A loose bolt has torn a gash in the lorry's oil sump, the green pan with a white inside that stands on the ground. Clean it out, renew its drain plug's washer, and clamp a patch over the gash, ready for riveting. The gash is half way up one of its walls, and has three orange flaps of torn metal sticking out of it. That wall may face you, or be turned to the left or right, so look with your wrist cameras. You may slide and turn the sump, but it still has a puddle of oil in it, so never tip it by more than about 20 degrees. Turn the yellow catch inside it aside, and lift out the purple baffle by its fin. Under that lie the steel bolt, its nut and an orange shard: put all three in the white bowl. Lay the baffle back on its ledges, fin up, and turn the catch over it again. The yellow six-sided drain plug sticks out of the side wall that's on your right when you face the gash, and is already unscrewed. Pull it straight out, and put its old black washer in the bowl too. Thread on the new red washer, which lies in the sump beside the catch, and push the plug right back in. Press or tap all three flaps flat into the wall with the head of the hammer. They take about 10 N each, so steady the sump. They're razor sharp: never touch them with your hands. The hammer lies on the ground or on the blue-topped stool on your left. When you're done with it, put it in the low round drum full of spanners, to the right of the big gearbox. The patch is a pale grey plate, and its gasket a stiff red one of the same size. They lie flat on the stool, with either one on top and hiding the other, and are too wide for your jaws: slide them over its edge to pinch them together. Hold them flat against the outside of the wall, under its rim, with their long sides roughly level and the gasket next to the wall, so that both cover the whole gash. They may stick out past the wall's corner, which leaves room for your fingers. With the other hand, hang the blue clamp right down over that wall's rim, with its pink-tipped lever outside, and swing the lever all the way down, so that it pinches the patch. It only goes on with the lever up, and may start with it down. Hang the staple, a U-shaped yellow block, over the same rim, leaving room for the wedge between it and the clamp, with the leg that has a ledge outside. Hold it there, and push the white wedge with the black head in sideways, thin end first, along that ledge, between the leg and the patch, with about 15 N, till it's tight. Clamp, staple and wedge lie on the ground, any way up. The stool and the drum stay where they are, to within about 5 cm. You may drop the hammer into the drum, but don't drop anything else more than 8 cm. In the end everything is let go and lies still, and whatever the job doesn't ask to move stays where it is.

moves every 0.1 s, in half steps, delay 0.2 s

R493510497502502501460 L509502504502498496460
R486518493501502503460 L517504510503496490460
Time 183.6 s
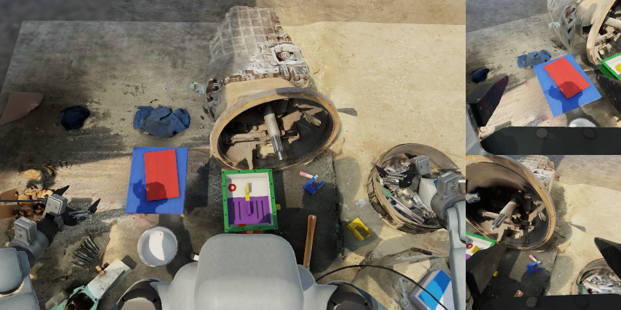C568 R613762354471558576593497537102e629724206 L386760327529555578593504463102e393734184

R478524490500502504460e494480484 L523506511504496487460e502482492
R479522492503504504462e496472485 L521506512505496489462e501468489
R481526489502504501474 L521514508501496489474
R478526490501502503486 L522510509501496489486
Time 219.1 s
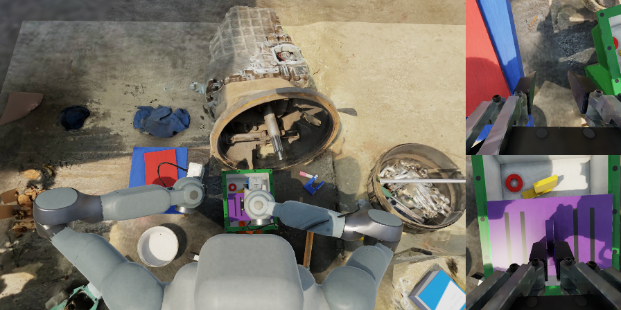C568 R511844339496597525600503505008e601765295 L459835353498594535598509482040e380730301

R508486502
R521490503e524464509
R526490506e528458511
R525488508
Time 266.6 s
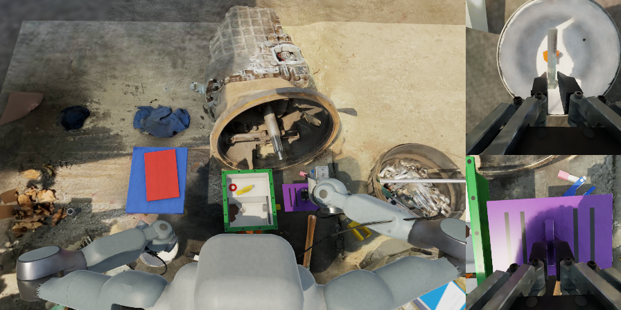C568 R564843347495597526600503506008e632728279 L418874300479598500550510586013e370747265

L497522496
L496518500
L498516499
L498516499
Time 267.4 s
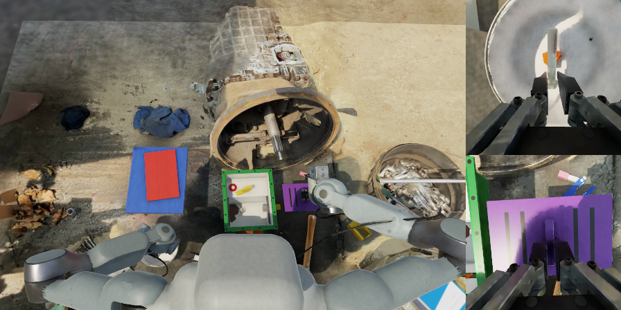C568 R564843347495597526600503506008e632728279 L418881300479598500550510586013e372752263

L499510497e504512487
L500510496
L498510499
L497510501
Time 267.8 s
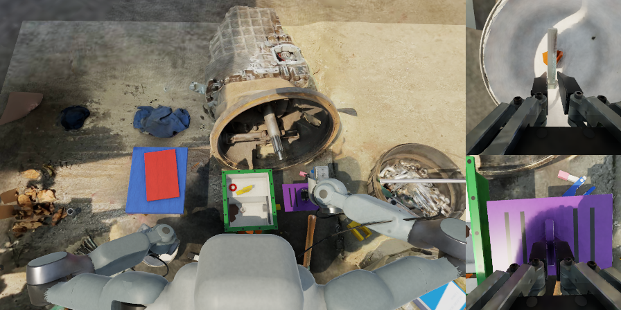C568 R564843347495597526600503506008e632728279 L418883299479598500550510586013e373754262

L497510501
L498510499
L498510499
L498510499
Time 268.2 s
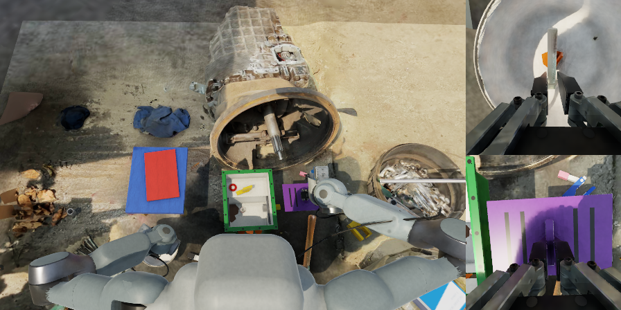C568 R564843347495597526600503506008e632728279 L418885300479598500550510586013e373755262

L499508497
L499504497e502506487
L497504496e502506487
L497504496
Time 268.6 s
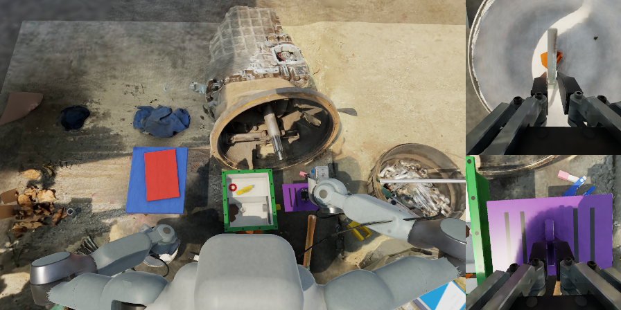C568 R564843347495597526600503506008e632728279 L418886300479598501550510586013e374756262

L497504496
L497504496
L497504496
L497504496
L497504496
L497504496500500500526
L497504496500500500526
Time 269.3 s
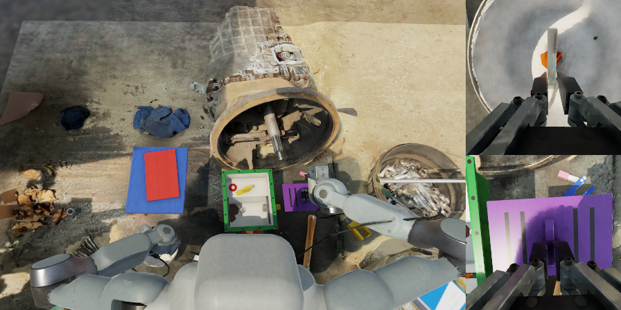C568 R564843347495597526600503506008e632728279 L418886300479598501550510586013e374756261

L497502496500500500521
L499500497500500500506
hold
hold
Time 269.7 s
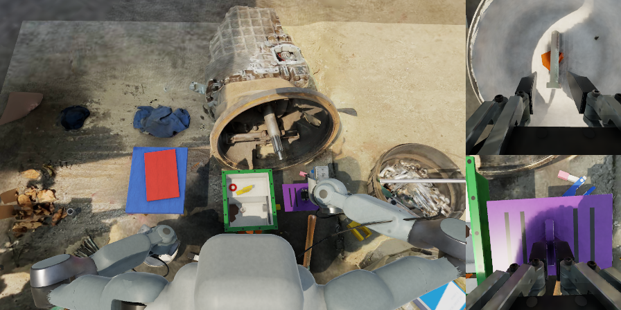C568 R564843347495597526600503506008e632728279 L418886300479598501550510586037e374756261

hold
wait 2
L500454500
L500410500
L515390519504502497500
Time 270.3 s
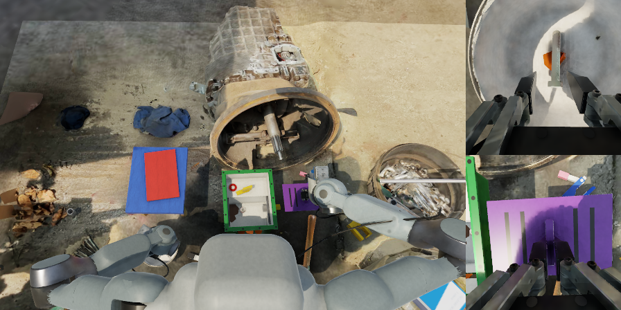C568 R564843347495597526600503506008e632728279 L417880298478598499550512586037e372753260

L530392525503504495500
L534430525503506495500e495490493
L532468526504506497500e504512495
L529488514502504496500
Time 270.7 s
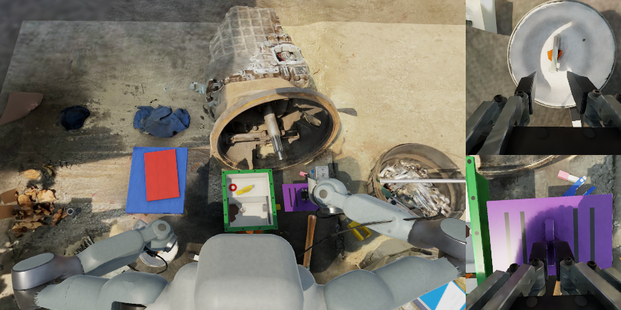C568 R564843347495597526600503506008e632728279 L420864302480598501552510585037e368747260

L526488519
L525486523503504499500
L526486524504506497500
L527488522504506497500
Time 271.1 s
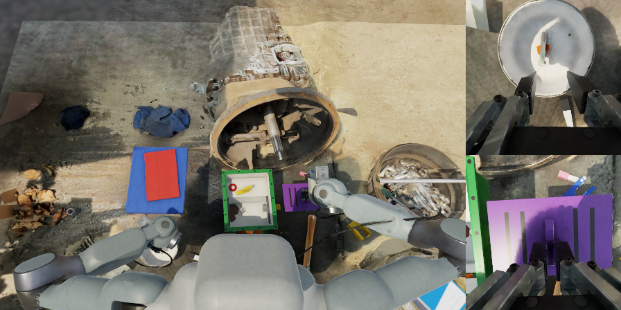C568 R564843347495597526600503506008e632728279 L426861304481598502555508583037e370749261

L520490518
L523492518502504496500
L524492520
L527492522504504497500
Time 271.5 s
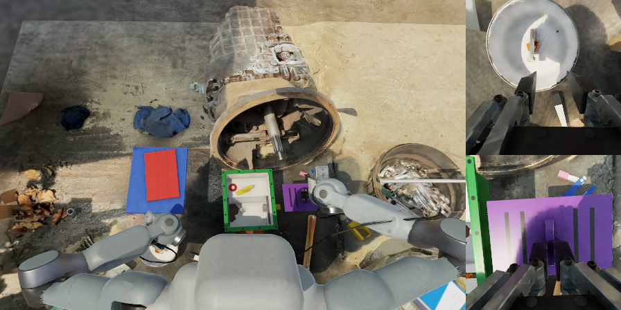C568 R564843347495597526600503506008e632728279 L429860307483598504557507582037e371751262

L526492524504506497500
L525492521
L527492522503504499500
L525494523504504497500e508504524
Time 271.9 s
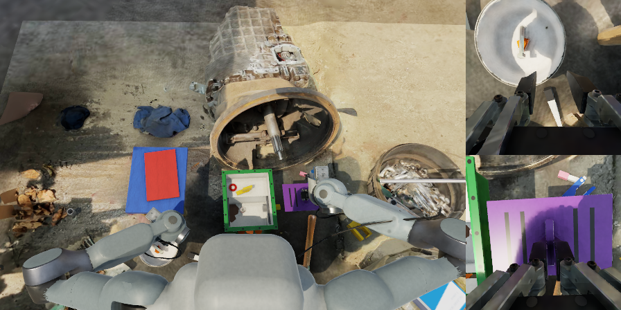C568 R564843347495597526600503506008e632728279 L435858310484599505560505580037e373753265

L520496518503504499500e506498525
L519494520503504499500
L524492518501504498500
L526492519501504498500
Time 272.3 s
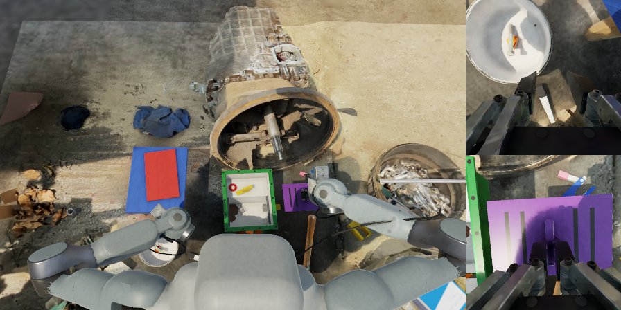C568 R564843347495597526600503506008e632728279 L439857313485599507562504579037e374754269

L528492520501506498500
L524492518501506498500
L524492520e508498528
L525494521501504498500e509494533
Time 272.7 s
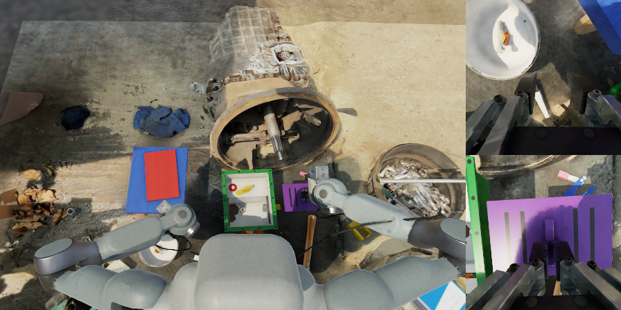C568 R564843347495597526600503506008e632728279 L445856316487599507564503576037e377756273

L521494521
L521492517501504498500
L524492514499504497500
L528492516499504497500
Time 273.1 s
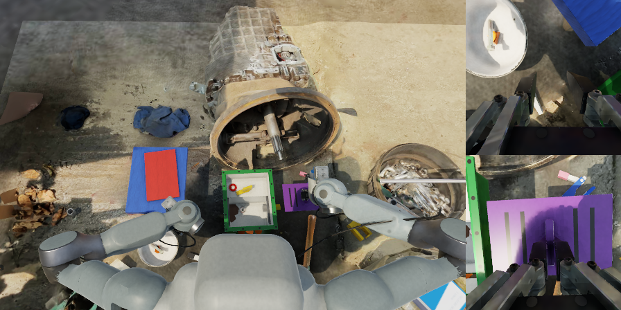C568 R564843347495597526600503506008e632728279 L449854319488599507567503575037e379756278

L526492519499504497500e510492534
L528490520499504497500e510488538
L525490523501504498500
L525490517499504497500
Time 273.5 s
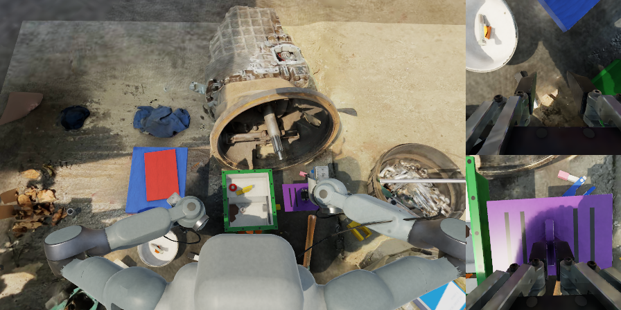C568 R564843347495597526600503506008e632728279 L454853321490599506569502573037e381757281

L520492514
L524492516499504497500e510486534
L526490515e511482541
L524488520500506500500
